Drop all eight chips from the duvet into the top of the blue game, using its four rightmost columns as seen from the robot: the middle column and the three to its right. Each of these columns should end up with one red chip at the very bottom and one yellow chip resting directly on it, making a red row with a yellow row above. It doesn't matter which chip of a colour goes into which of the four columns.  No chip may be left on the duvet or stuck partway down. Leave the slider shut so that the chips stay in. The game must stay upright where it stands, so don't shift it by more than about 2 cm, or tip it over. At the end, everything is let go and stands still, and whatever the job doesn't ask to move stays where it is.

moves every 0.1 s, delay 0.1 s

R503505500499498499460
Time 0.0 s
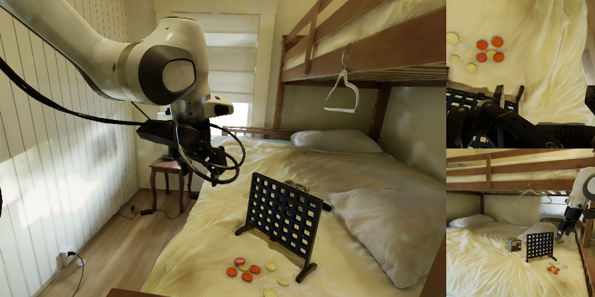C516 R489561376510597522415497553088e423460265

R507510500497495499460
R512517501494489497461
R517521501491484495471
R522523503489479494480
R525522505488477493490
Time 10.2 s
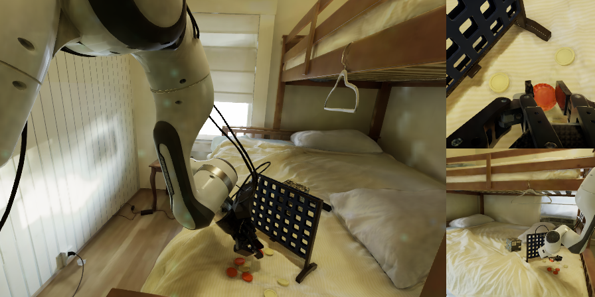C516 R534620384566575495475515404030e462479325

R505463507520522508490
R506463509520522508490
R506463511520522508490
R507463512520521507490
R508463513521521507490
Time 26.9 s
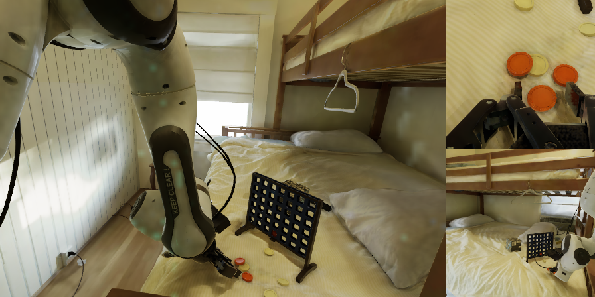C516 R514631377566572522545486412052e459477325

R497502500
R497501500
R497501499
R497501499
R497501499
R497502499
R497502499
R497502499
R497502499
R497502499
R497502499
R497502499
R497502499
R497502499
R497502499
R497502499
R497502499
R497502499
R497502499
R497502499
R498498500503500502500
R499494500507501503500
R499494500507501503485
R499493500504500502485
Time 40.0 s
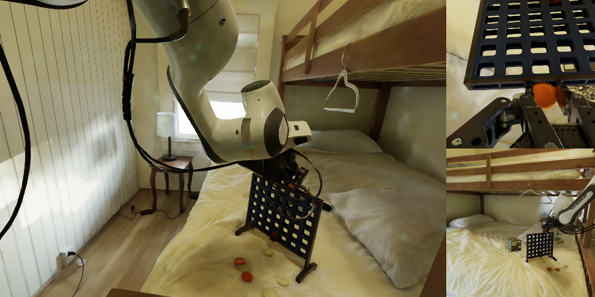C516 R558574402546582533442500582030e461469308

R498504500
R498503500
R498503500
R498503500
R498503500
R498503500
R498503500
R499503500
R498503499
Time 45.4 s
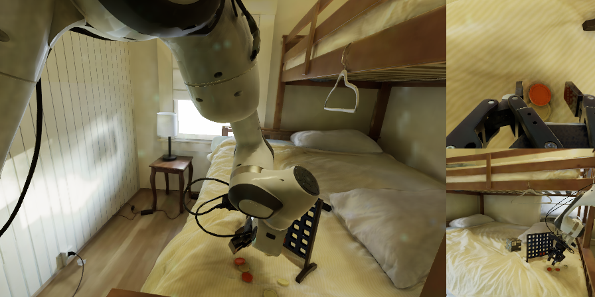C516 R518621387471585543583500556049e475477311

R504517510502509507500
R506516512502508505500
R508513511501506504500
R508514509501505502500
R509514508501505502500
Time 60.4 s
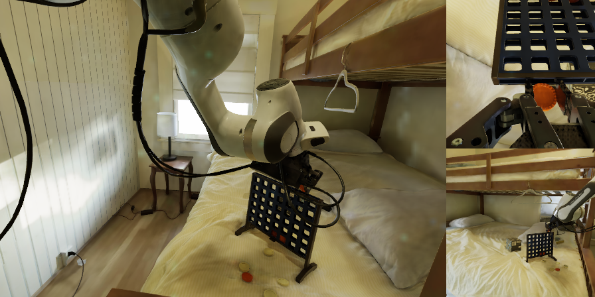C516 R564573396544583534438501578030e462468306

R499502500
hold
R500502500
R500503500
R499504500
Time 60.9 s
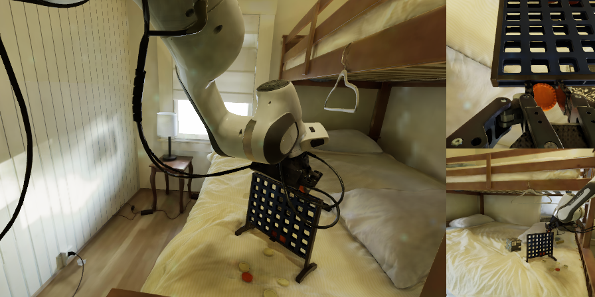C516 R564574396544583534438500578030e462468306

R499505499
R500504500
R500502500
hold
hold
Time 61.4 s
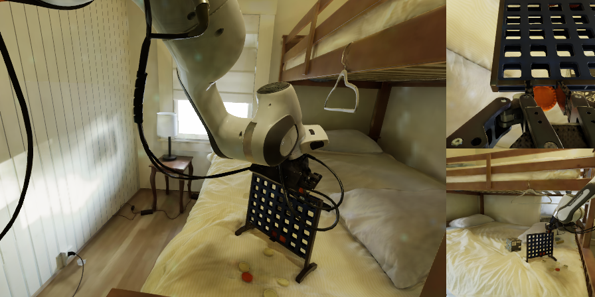C516 R564576396543584534438501578030e462469307

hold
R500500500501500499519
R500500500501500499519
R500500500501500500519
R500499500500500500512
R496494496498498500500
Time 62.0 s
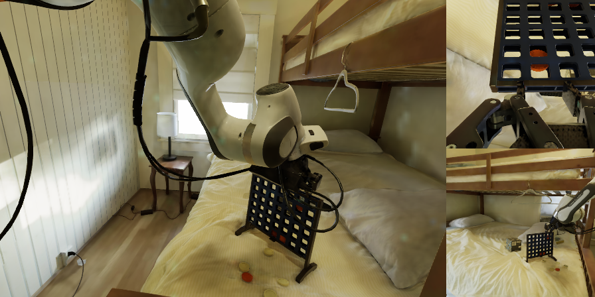C516 R564576396544583535438500578048e462469307

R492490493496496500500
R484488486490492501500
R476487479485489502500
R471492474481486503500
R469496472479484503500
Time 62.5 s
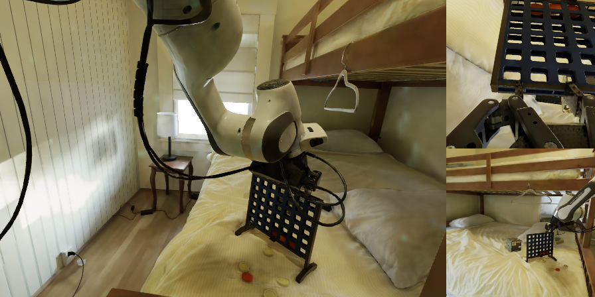C516 R561575394541586531432506573049e461468305

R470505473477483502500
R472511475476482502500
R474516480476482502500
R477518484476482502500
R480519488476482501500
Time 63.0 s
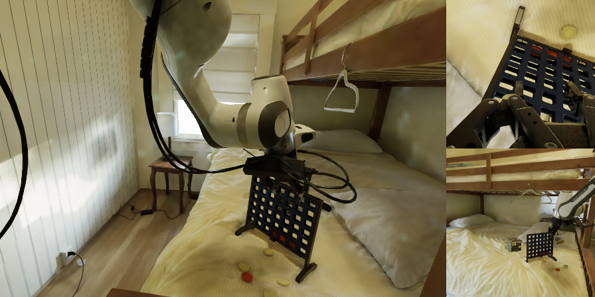C516 R551580387532594515417519552049e458466304

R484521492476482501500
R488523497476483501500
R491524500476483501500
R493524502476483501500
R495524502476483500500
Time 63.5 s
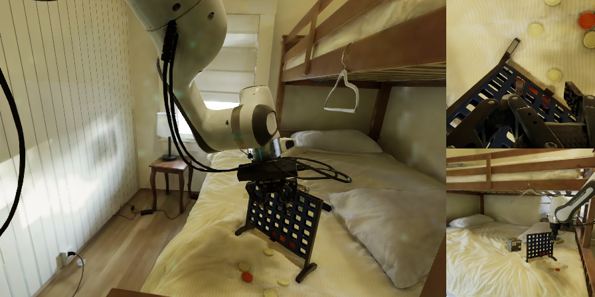C516 R542589384527596496407527525049e459468308

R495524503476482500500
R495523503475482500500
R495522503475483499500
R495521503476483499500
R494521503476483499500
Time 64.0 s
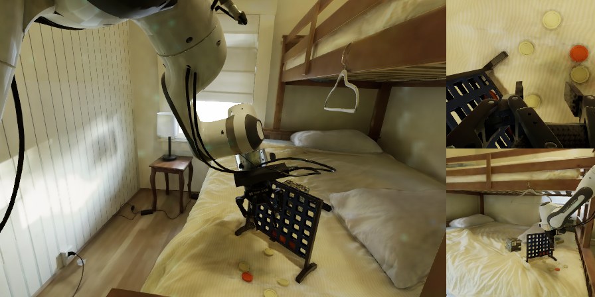C516 R536599384526594478403526498049e462473316

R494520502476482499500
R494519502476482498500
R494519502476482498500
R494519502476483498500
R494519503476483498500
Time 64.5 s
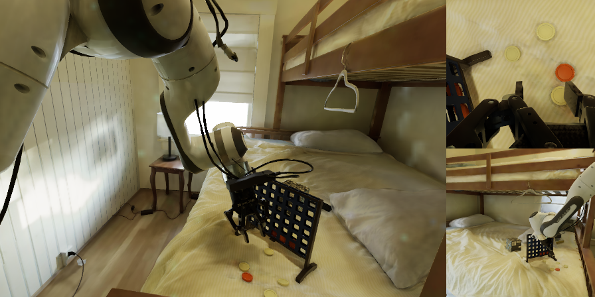C516 R528611383531585458407517466049e464481327

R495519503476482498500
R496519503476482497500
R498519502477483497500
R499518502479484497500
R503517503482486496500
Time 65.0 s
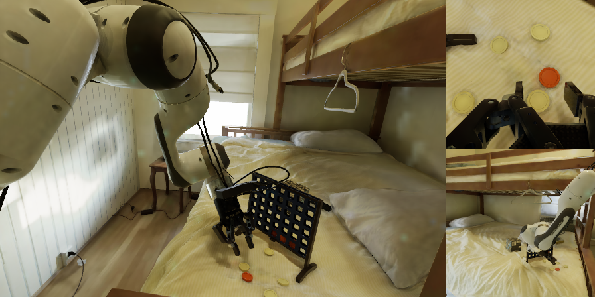C516 R522621382539573445418501443049e463490337

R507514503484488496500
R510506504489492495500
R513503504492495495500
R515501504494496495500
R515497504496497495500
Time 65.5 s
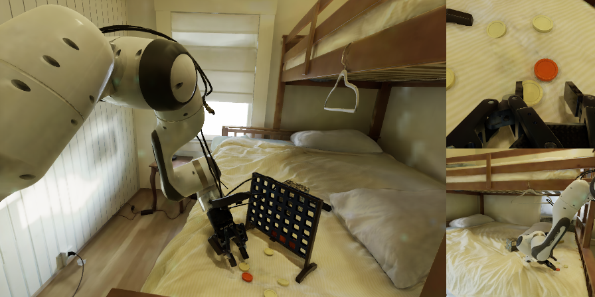C516 R519629381545566440425491434049e463498343

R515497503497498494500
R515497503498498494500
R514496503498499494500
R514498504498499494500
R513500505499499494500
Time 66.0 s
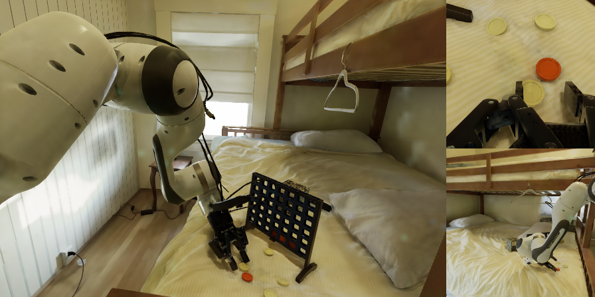C516 R520631380545565439426489433049e463500344

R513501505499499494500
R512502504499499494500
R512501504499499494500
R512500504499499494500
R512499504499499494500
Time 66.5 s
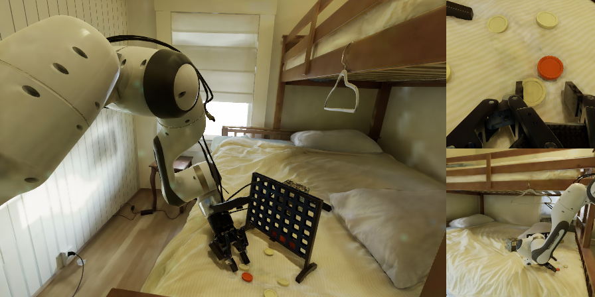C516 R520633380546565439426489433049e463501345

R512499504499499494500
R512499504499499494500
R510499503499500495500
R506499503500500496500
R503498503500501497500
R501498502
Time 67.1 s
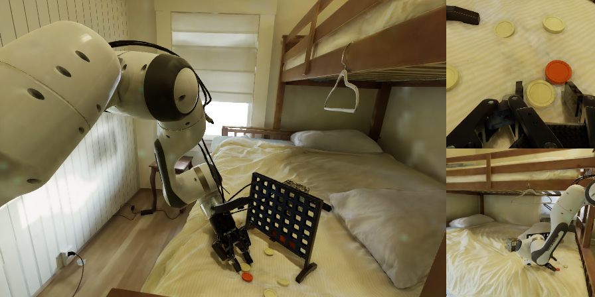C516 R523633380548562438427490433049e463503346

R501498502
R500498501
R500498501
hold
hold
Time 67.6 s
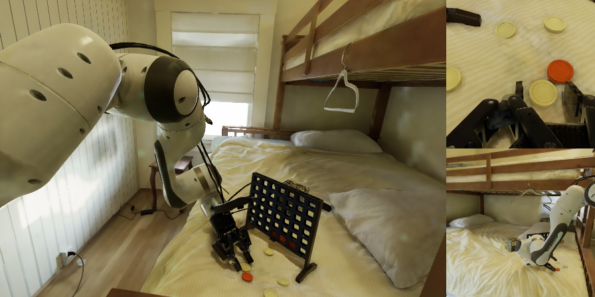C516 R523633381549562438426492433049e463503347

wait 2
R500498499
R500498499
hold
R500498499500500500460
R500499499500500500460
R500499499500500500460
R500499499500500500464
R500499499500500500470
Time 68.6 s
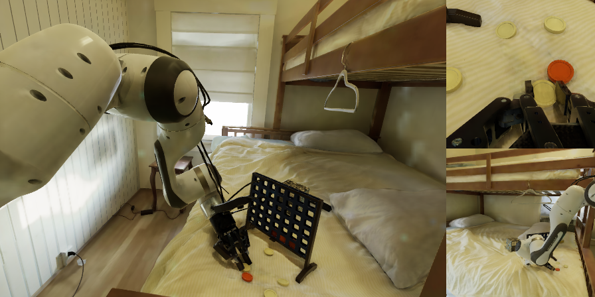C516 R523633381549561438426492433030e463503347

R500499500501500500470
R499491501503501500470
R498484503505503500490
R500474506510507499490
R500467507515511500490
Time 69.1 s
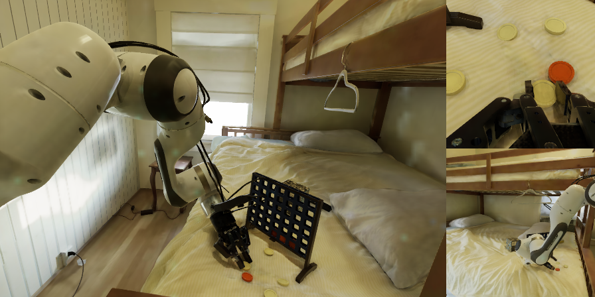C516 R524632382549562439426493433030e463503346

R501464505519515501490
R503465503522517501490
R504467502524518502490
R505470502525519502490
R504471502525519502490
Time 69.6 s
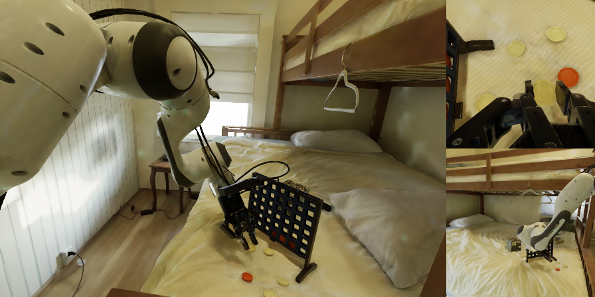C516 R528618387542572446415511448030e463492339

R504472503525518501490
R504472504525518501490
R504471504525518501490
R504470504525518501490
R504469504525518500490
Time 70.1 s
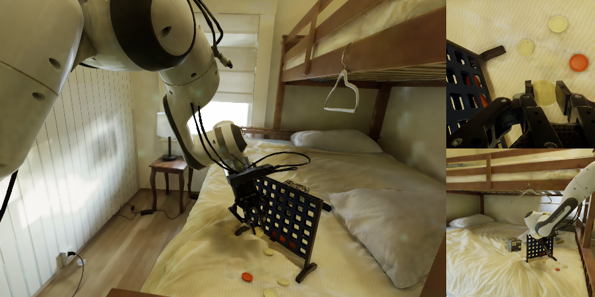C516 R533606390534585460407524473030e464483329

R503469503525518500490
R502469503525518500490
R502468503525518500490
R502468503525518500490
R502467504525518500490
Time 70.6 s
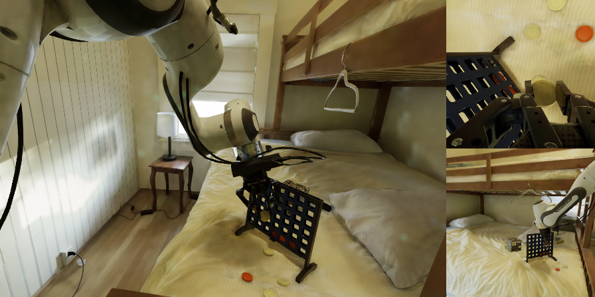C516 R537595394530593479405531502030e462475320

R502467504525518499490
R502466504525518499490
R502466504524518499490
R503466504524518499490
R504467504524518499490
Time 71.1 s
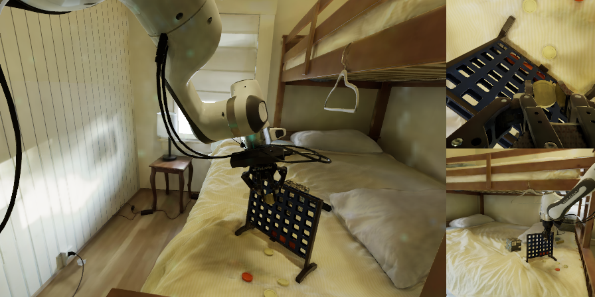C516 R541583398530595500410529532030e458469311

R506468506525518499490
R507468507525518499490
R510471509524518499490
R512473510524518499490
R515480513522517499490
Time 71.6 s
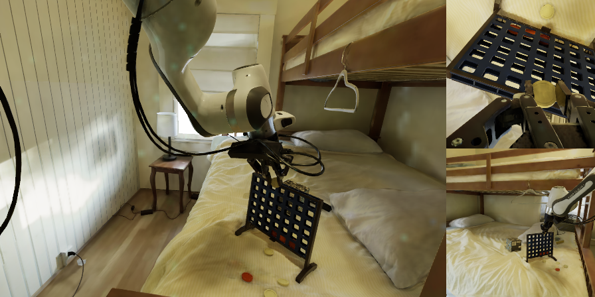C516 R545571403536591520421518558030e455466306

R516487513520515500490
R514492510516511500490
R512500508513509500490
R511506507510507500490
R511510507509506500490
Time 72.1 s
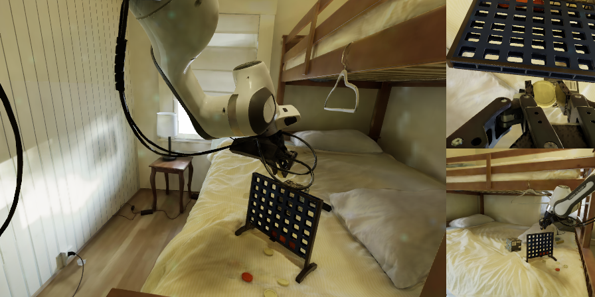C516 R550566407541585532431507572030e455466305

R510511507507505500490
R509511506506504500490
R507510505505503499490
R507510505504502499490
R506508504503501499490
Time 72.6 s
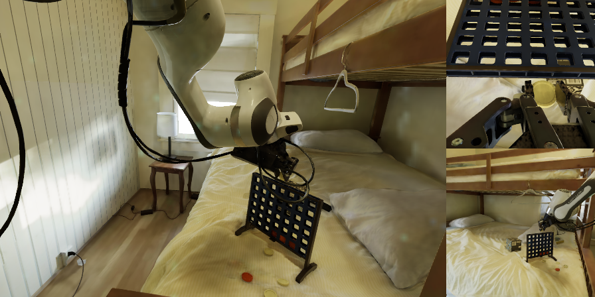C516 R552570409543583535435501576030e458467308

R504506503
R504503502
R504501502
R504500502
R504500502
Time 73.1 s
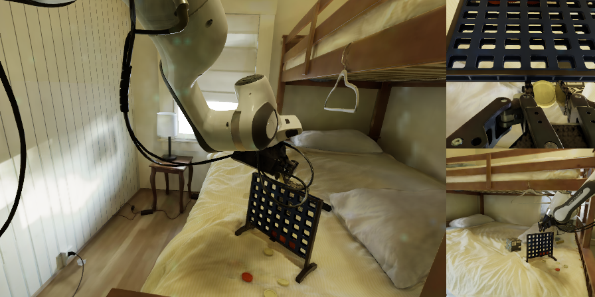C516 R552572409543583535436500577030e459468309

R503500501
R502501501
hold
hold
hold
